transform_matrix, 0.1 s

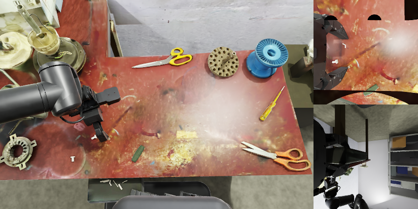R 106 100 -72, 24 97 0, 1 0 100, 56. L 355 223 -3, -10 -4 -99, -94 -33 11, 103. Camera 150 8 844, 33 0 -94, 0 -100 0
right matrix: -0.972 0.005 0.235 0.106 0.235 0.002 0.972 0.100 0.005 1.000 -0.003 -0.072; gripper: 0.056
left matrix: 0.336 -0.936 -0.105 0.355 -0.942 -0.334 -0.042 0.223 0.004 0.113 -0.994 -0.003; gripper: 0.103

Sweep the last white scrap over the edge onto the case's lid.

right gripper: 0.040
left matrix: 0.336 -0.936 -0.107 0.342 -0.942 -0.333 -0.040 0.219 0.002 0.114 -0.993 -0.005; gripper: 0.102
